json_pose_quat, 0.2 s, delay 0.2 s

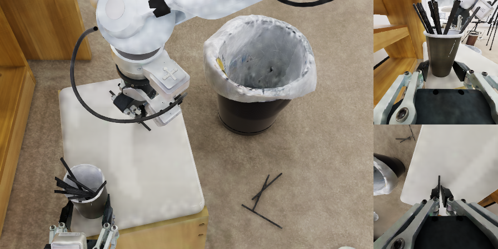R 516 -65 439, 12 1 -99, -6 100 0, 7. L 434 95 455, 75 -62 -23, -64 -77 0, 56. Camera 130 149 1138, 39 -33 -86, -64 -77 0
{"right": {"position": [0.516, -0.065, 0.439], "rotation": [0.061, -0.029, 0.998, 0.004], "gripper": 0.007}, "left": {"position": [0.434, 0.095, 0.455], "rotation": [0.212, 0.737, -0.267, 0.584], "gripper": 0.056}}

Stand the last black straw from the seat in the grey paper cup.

{"right": {"position": [0.515, -0.067, 0.442], "rotation": [0.062, -0.030, 0.998, 0.000], "gripper": 0.000}, "left": {"gripper": 0.051}}
